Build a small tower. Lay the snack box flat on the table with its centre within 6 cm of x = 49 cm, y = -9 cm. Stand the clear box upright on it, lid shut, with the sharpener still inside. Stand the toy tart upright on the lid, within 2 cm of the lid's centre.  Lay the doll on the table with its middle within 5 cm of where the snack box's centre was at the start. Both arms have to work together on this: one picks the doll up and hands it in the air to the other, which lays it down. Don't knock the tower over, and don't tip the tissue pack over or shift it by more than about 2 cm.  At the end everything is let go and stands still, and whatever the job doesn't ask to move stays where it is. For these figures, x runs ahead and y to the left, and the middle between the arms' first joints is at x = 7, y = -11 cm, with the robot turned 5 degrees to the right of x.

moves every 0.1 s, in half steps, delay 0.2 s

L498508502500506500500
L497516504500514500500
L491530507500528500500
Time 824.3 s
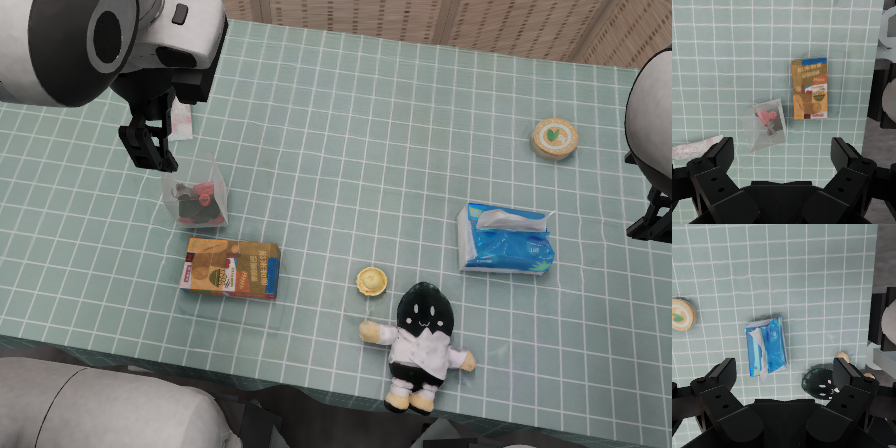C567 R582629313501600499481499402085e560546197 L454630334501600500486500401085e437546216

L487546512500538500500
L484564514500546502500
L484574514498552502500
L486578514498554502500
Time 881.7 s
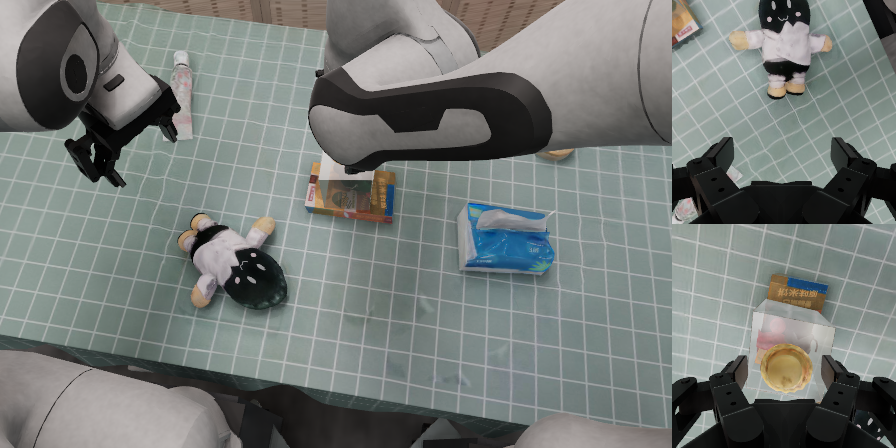C567 R505669353495600500509500400065e570547270 L435655340504600493436497423085e431540236

R511388493500498496519
R523372489499498494516
R533368486499498492508
R534392484501498490500
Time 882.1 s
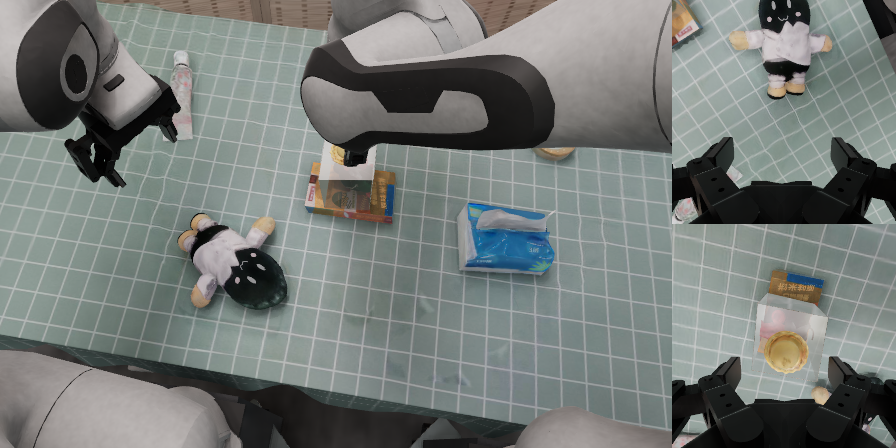C567 R504659353491600499508500400081e567544263 L435655340504600493436497423085e431540236

R532416484501498490500
R522450485501498490500
R514472486499498492500
R509486491
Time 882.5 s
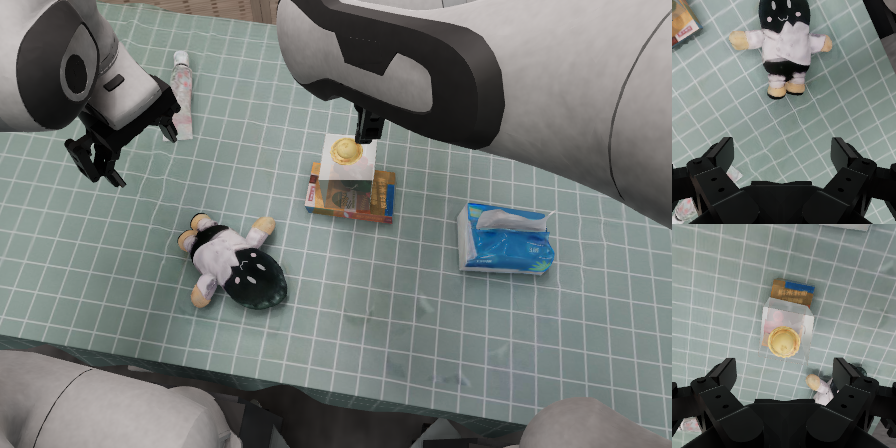C567 R508644352493600500508501400085e554540248 L435655340504600493436497423085e431540236

R507494493
R505496493
R503496494
R499496494
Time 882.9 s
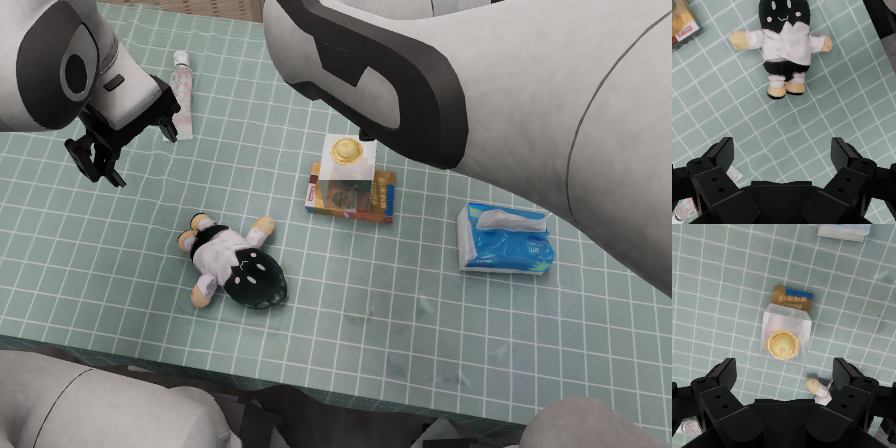C567 R509642351496600501508502400085e550540243 L435655340504600493436497423085e431540236

R498496496
R496494499
R496494500
R496494502
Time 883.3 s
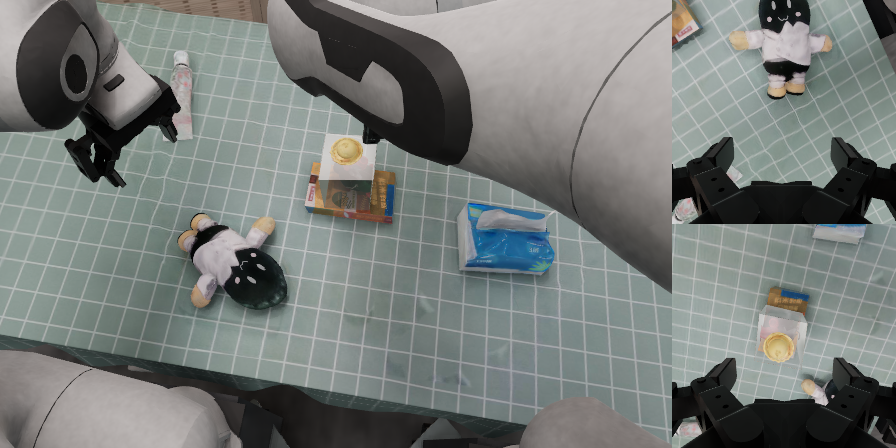C567 R510642350496600499509500400085e550540243 L435655340504600493436497423085e431540236

R496496502
R498500500
hold
hold
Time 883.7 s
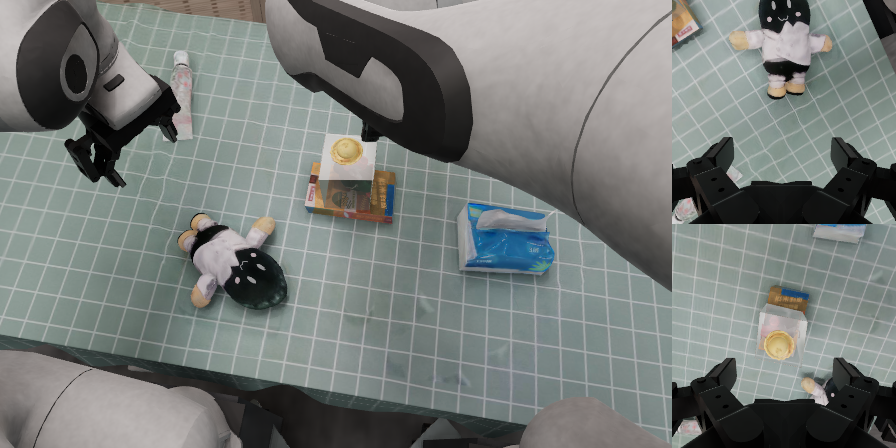C567 R509641351495600499509500400085e550540243 L435655340504600493436497423085e431540236

hold
hold
hold
hold
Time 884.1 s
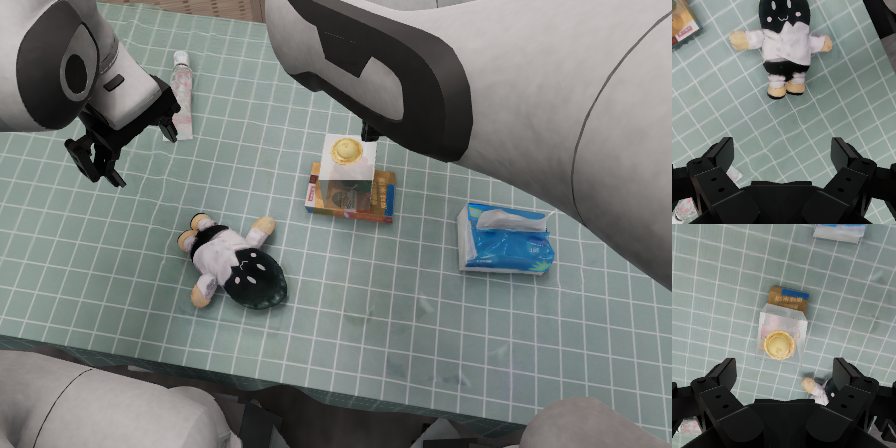C567 R509641351495600499509500400085e550540243 L435655340504600493436497423085e431540236

hold
hold
hold
hold
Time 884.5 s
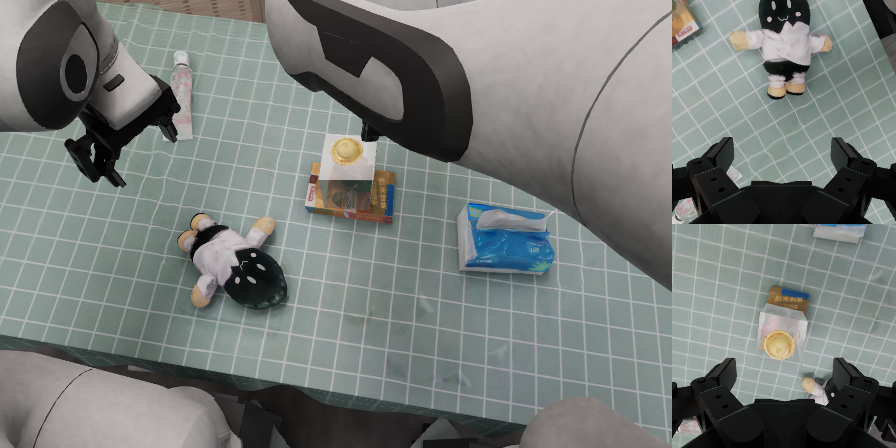C567 R509641351495600499509500400085e550540243 L435655340504600493436497423085e431540236

hold
hold
hold
hold
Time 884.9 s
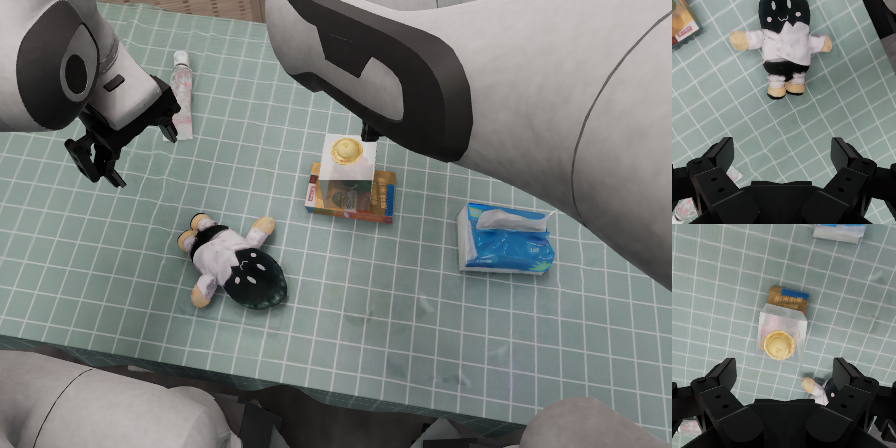C567 R509641350495600499509500400085e550540243 L435655340504600493436497423085e431540236

done
